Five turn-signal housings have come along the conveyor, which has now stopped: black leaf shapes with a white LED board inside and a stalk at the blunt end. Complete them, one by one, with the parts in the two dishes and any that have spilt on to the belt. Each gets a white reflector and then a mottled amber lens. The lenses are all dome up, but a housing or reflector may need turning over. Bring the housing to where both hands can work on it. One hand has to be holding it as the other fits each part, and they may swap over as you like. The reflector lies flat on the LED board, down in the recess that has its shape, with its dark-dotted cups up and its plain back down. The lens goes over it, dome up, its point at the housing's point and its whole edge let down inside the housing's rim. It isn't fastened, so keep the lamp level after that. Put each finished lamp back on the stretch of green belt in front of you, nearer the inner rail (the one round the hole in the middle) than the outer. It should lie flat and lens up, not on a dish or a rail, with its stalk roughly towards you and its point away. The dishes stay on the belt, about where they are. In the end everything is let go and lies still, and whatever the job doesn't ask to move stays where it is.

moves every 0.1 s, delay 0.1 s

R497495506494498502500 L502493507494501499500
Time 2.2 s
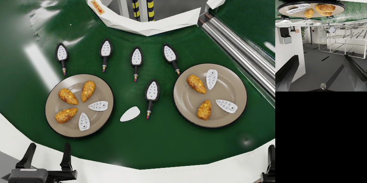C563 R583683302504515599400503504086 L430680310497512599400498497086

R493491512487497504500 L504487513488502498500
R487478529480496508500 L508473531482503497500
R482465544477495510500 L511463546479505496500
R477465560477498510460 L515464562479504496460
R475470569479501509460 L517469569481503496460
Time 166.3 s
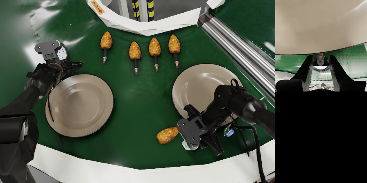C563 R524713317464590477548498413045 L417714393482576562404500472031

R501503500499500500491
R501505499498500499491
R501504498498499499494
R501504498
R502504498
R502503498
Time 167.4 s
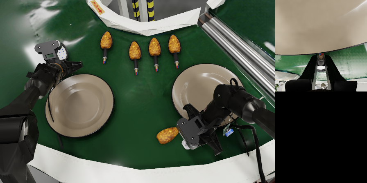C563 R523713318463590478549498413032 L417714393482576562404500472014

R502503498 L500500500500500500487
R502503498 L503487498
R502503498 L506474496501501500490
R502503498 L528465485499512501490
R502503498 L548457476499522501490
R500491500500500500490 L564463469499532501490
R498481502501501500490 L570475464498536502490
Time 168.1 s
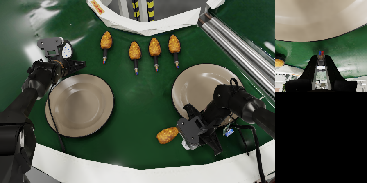C563 R523713318463590478549498413032 L426704387490578562401499486014

R487469518503507501490 L568485464497540502490
R475458534505513502490 L564491465497541501490
R463451549506519503490 L560495468497546500490
R459451554506522504490 L558497469498549499490
R457452557506524505490 L557500469499555498490
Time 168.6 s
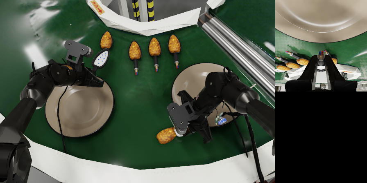C563 R516705328462591484537499407032 L452698371525581553411498545014

R457452558505525506490 L556500470500559497490
R456453558505526507490 L557506469500561495490
R455453557506526509490 L558512465499561493490
R460459547506522509490 L550519468497551492490
R465463538506517509490 L545522469495541492490
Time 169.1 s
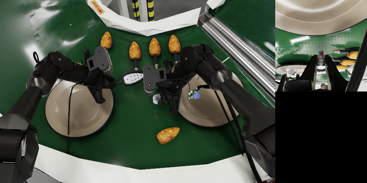C563 R501698350458591498505501400032 L470700360555581521472494596014

R478465524506510508490 L532514476494524492490
R488464515507506507490 L521504482493512492490
R493462510508503507490 L514497485493504492490
R495461509509502506490 L513494486493502492490
R495461509509502506490 L513495486493502492490
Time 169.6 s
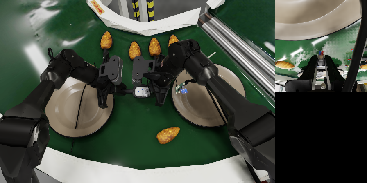C563 R495699356458591501495499400032 L475706357559580506499493600014

R495461508509502506490 L512495486492501492490
R496465507507502506490 L511496487493501493490
R496473505506501505490 L507498490495501496490
R497485504504501503490 L504500493497501498490
R498495503 L501502495
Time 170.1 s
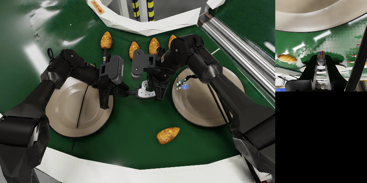C563 R494690357454589507494505400032 L478704354564577502500498600014

R498499502 L501502497
R499500502 L500501498
hold
hold
hold
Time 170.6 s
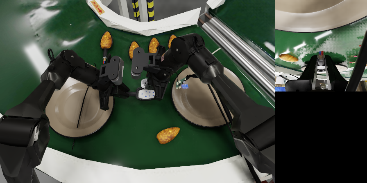C563 R494690358453588509493506400032 L478704353564577501500499600014

hold
L500508500
L500516500500500499490
R500513500498498500490 L500522502
R500525501497497499490 L500524504
R499534501496495499490 L499516505
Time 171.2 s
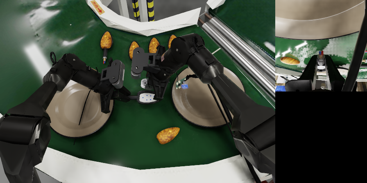C563 R493691358453588508494506400032 L479709352565576499501501600014

R500539502496495498490 L498508505
R501529502497497499490 L498502505
R502516501 L498501504
R503507501 L498501504
R503504501 L498501504
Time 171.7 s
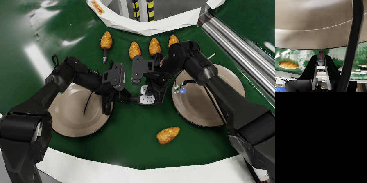C563 R492700358453588504498503400032 L479712352565576499501500600014

R503504501 L498501503
R503504500 L498500502
R503504500
R502503499
R501503499
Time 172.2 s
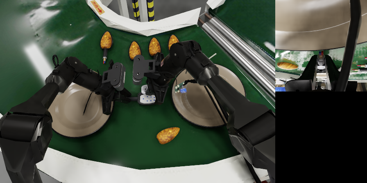C563 R493701359453588504498503400032 L479712353565576500500500600014

R500502499
hold
hold
hold
hold
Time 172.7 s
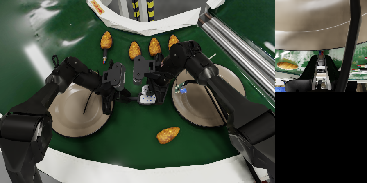C563 R493701358454588503498502400032 L479712353565576500500500600014

hold
R497503494499499499490
R494506490
R493511487498500498490
R492515487
R492508492
R495503497
R496497500
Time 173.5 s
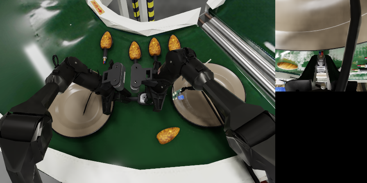C563 R491707354455589499499499400032 L479712353565576500500500600014

R498497501
R498497501
R498497501
R499497500
R499497500
hold
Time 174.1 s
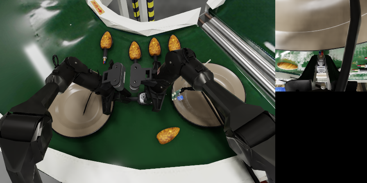C563 R491706354455589501498500400032 L479712353565576500500500600014

hold
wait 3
R501501501500500499490
R501502500
R500503500
R500503500
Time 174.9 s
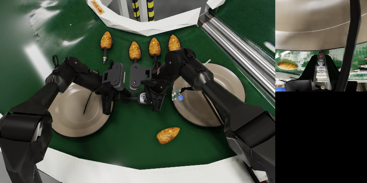C563 R491706354456590501498500400032 L479712353565576500500500600014

R500503500
R500503500
R500503500499499500515
R500503499499499500515
R500503499499499499510
R499502499
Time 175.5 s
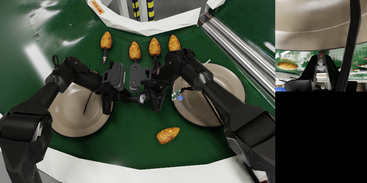C563 R491706354456590501498500400045 L479712353565576500500500600014

R499502499
hold
R505489497500499500500
R509477495500498501500
R519478472500485502509
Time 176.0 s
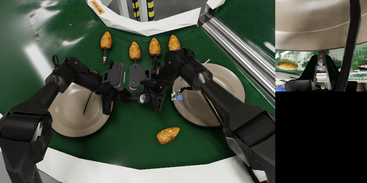C563 R491705354456590500499499400045 L479712353565576500500500600014

R528482450500473504509
R534496433498464507505
R534508425496461509500
R528517436494468509500
R521522448493476508500
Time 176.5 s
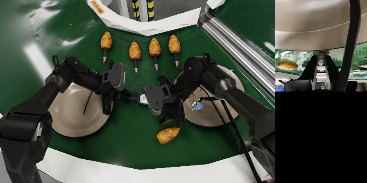C563 R501701333453586482537501407053 L479712353565576500500500600014

R512516468493487505500
R506509481494494503500
R502503490494499502500
R501502492494500501500
R502503492494500501500
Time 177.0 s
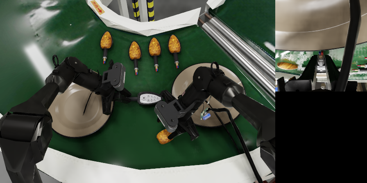C563 R505705325452583473552502415053 L479712353565576500500500600014

R502504491494500500500
R502504491495500500500
R502504493496500500500
R501503495497500500500
R501502497
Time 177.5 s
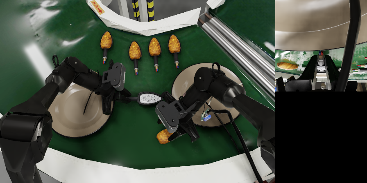C563 R505705324451582471551500414053 L479712353565576500500500600014

R501501498
hold
hold
hold
R500508500
R500515501
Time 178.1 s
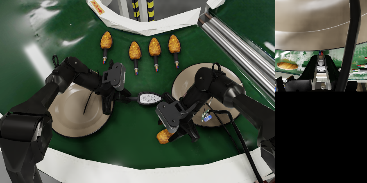C563 R505706323451582469551499414053 L479712353565576500500500600014

R499520501
R499522504
R499514504
R499507504
R499502503
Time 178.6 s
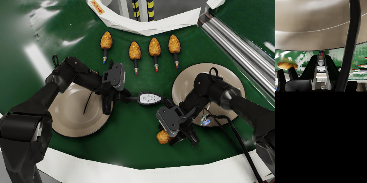C563 R505713322451581468552497414053 L479712353565576500500500600014

R499500503
R499500503
R499500503
R499500502
hold
hold
